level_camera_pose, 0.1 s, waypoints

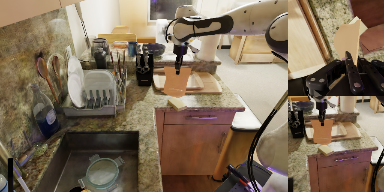R 197 441 933, 1 100 4, -34 4 -94, 10. Camera 656, 0 55 84, 100 0 0
R549610483501600504466504406010

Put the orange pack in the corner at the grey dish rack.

R516609478499600500449500414000
